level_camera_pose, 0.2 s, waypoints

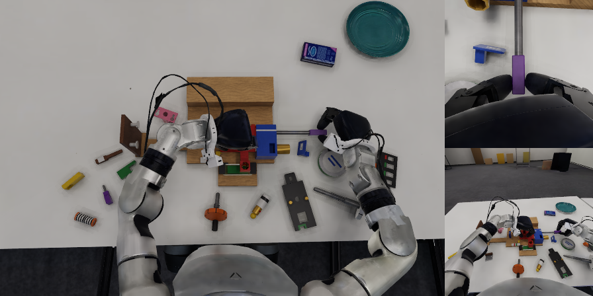R 254 794 220, -49 87 8, 1 -9 100, 13, tips -19 70 118, -18 99 118, -53 46 56. L 26 763 177, -2 100 -6, 100 2 -3, 20, tips 7 70 123, 12 105 121, 51 52 62. Camera 832, 0 98 22, 100 0 0
R563699305451587508501491600013t500500500i500500500m500500500 L506691294498600494600502497020t500500500i500500500m500500500

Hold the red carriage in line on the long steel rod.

R563698305451587509501491600000 L506691294498600494600502497000
